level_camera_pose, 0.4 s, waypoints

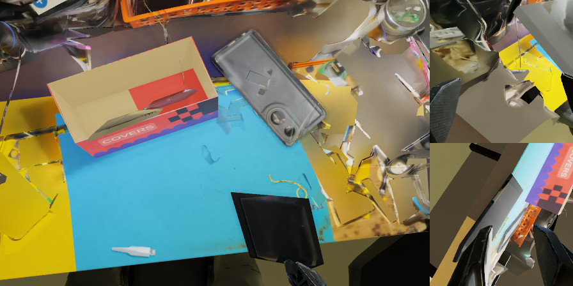R 183 810 -29, -52 42 74, -48 -86 15, 34. L -348 592 26, 40 59 70, 88 -4 -47, 82. Camera 846, 9 98 17, 100 -9 0
R546702243448542574452414515034 L413648257540559570588496453082

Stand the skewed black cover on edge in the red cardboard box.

R549706237468537587478407531034
